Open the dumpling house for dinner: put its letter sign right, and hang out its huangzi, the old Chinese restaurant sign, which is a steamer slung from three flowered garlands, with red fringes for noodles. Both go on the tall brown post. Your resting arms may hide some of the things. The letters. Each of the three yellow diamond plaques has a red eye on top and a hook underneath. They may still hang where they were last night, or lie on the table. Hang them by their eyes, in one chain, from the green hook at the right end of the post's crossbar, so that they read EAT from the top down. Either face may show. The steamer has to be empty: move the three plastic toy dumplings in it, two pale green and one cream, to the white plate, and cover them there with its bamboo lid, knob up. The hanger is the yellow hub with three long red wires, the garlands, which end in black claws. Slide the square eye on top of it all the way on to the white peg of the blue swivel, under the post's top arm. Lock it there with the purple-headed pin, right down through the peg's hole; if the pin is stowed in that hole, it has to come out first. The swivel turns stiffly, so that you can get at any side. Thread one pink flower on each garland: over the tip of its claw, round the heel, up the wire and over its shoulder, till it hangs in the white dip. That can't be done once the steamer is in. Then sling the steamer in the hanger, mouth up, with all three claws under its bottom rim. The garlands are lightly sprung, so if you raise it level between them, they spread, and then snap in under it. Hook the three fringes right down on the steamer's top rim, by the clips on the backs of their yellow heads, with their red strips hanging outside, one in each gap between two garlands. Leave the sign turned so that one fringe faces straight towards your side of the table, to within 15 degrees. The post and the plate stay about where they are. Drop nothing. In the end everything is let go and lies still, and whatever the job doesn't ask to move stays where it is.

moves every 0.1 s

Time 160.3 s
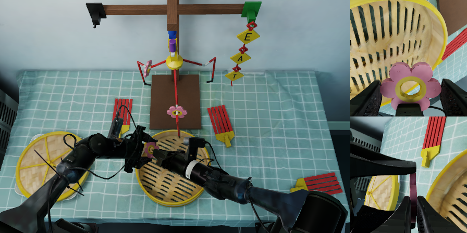C565 R481703313425540552556580520005 L476706315555581520532457584056

R501500500500500500495
R501500500500500500496
R500500500500500500496
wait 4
L500500500500500500523
L500500500500500500523
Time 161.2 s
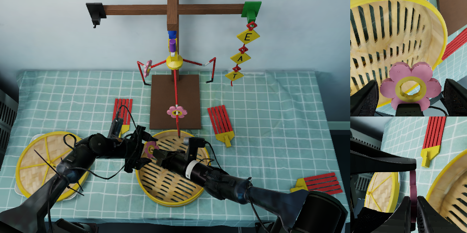C565 R481703313425540552556580520005 L476706315555581520532457584069

L500500500500500500516
hold
hold
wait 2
R510496493
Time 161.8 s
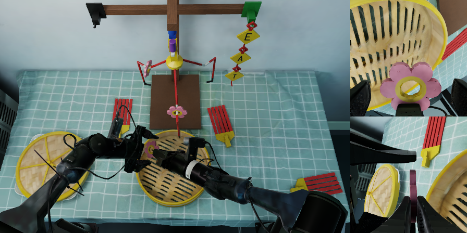C565 R481703313424540552556580520005 L476706315555581520532457584077

R520491486500500499495
R536487484514495495495 L494494495498500501500
R546486486528491490495 L489487490497501501500
R559490496538493486495 L485481492499500501500
